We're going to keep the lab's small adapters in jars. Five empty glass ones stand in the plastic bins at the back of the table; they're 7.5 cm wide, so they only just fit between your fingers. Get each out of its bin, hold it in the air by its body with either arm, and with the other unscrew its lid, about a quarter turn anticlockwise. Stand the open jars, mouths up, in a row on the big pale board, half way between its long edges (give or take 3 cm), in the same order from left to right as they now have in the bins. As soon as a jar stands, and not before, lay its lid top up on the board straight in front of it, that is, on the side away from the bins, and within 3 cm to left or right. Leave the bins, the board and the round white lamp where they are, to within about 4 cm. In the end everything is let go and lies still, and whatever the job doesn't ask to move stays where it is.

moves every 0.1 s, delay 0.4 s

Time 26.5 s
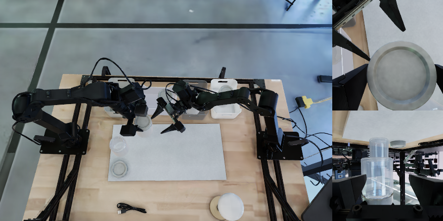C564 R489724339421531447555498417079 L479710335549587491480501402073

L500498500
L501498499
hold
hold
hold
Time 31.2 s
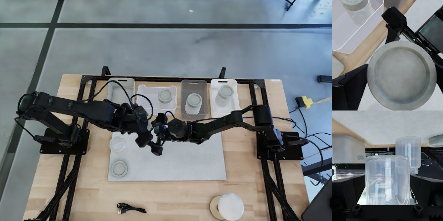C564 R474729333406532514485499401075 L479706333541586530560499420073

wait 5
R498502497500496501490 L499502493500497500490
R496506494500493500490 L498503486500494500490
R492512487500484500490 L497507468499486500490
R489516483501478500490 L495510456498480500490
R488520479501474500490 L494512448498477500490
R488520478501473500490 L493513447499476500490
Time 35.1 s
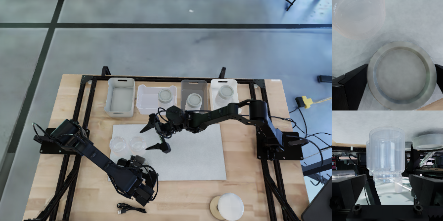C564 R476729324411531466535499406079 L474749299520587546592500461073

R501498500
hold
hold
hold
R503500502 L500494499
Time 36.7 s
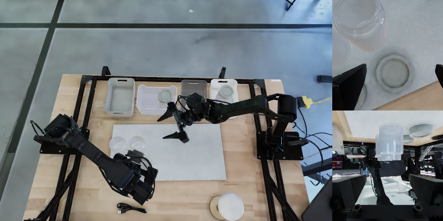C564 R496719334410531471530498405079 L475727300520587545592499461079

R524499513 L513500558502524500500
R523499512500502500500 L514500560502526500500
R517500509 L514501563502527500500
R511500505 L514501563502527500500
R505499502 L514501562502527500500
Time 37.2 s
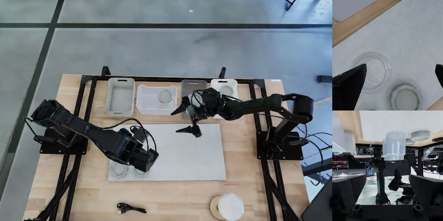C564 R509719341408531476525499403079 L479718319531587539577500436079

R502500500 L514501562502526501500
L513501561502527501500
L514500561502527500500
L512501555501525500500
L511500550501522501500
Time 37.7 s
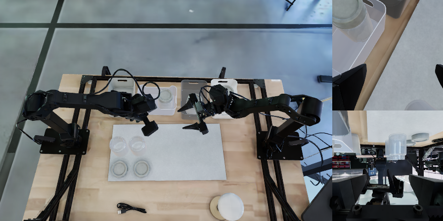C564 R516718344408531477523498403079 L487719350546587521541501409079

L507501534501515501500
L504501522501510500500
L503501509500504500500
L501500503
hold
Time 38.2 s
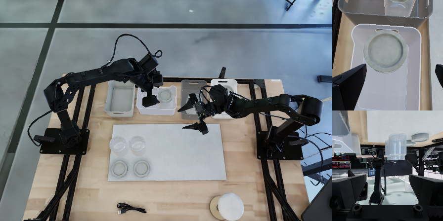C564 R516718344408531477523498403079 L493719378550586502501501400079

hold
hold
hold
L504507500
L507512500
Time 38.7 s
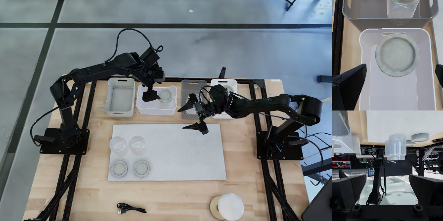C564 R516718344408531477523498403079 L495719381550586498495501400079

L512520500
L515524499
L513523500
L511518499
L508511500
L505507500
L502503500500500500480
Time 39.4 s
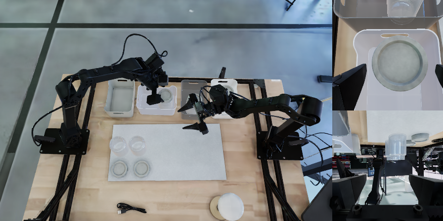C564 R516718344408531477523498403079 L499727381550587498495501400079

L501502500500501500480
L500501501500500500487
L501500500500500500488
L501500500500500500488
hold
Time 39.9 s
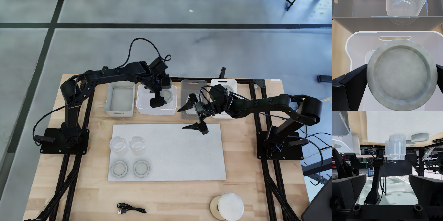C564 R516718344408531477523498403079 L502732381550587498495501400072

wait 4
L500494500
L500487500
L499473500
L499460499
L499450499
L499449499
R499501500 L498459490500504499490
R497501501 L496470481500507499490
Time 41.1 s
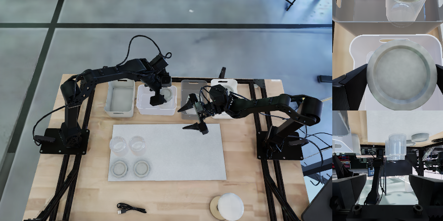C564 R516718344408531477523498403079 L502726381549587498495501400072

R492504500 L493487463500513500490
R487506499 L490496449500517500490
R483508499 L489502440500521500490
R480510499 L489502438501522500490
R480511499 L489506442501521500490
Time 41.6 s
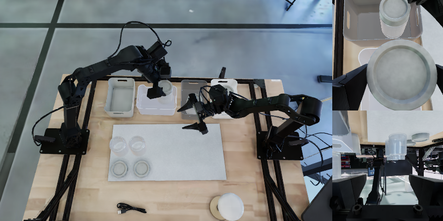C564 R515719344408531477523499403079 L501707376549587495488501401072

R482510499 L489510447500519500490
R487507500 L492510463499514500490
R491504499 L496507477500509499490
R496503500 L499504490500504499490
R499502501 L499501496
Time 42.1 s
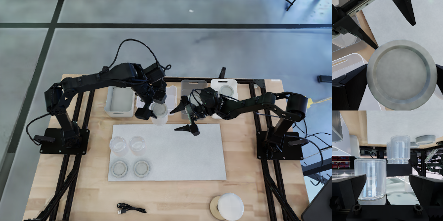C564 R506723344408531477524499403079 L494708348544587479455501411072

L500498499
L500498500
L500498499
L500498499
hold
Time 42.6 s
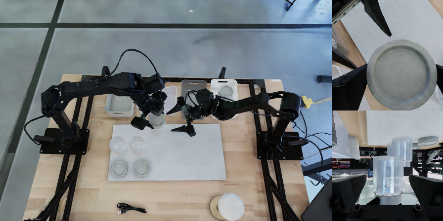C564 R503725344408531477523499403079 L492711339542587473445501416072

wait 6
R495500498500501500500
R490500497
R482500494
R477500494
R477500493
R480500494
R484500496
R487500497
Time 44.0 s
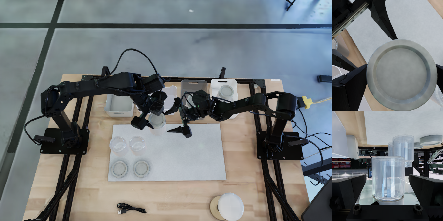C564 R498725342408531478523499403079 L492711339542587473445501416072

R492501498
R495500498
R497500500499500499484
R498500500499500499484
R500500499500500500489
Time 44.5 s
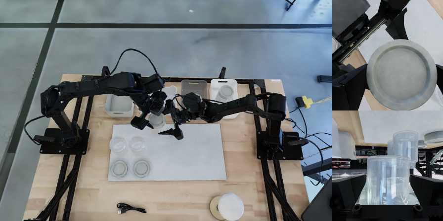C564 R490725340408531478523499403079 L492711339542587473445501416072

R500501500500500500489
R500500500500501500489
hold
hold
hold
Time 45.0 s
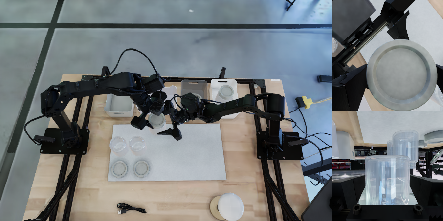C564 R489726340408532478523498403075 L492711339542587473445501416072

hold
R500501501500503500490 L501500501500496500490
R500500500500506500490 L500499501500492500490
R500500502500514500490 L500499501500483500490
R499500503499520500490 L501499501499477500490
R500501503499523500490 L501499502499473500490
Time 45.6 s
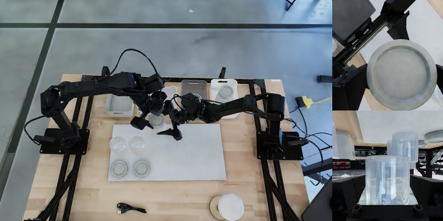C564 R489726340408532478522498403075 L492711339542587473446501416072

R500500504500523500490 L501499503499473500490
R500500502500523500490 L501499502499473499490
R500500503500523500490 L500499501499473499490
R501499503500523501490 L500498501499473499490
R501499502500523501490 L500498501499473500490
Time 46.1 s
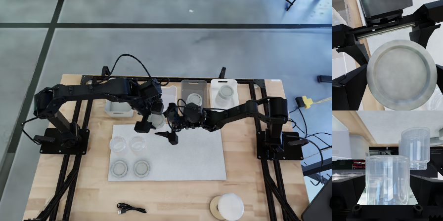C564 R488726341405532505494499400075 L493711340547587489477500403072

R500500502499517500490 L500496502499480500490
R499499501499510501490 L499497501499488500490
R500503501500504501490 L499495500500496500490
R500505500 L499494500
R499504500 L500494500
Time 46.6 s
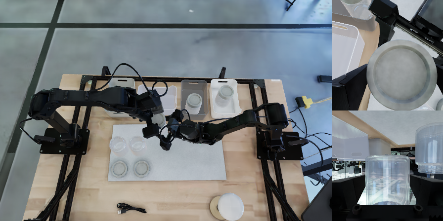C564 R489727342414532541457500410075 L493710340549587511522500403072

R499504499 L499497501
hold
hold
R500498500
hold
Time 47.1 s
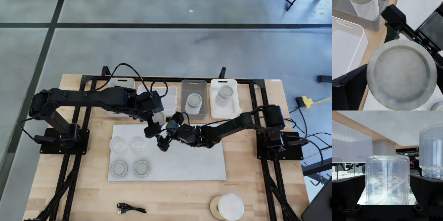C564 R489729342417532546452499412075 L493707340548586514528500404072

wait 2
R500502496500495500490 L501502491500497501490
R500503492500490500490 L502503481499495500490
R499507484500480500490 L504506461499491500490
R499511478501474500490 L505509448499488500490
R500512474501470500490 L504510442499487500490
R500511477501471500490 L505509441498488499490
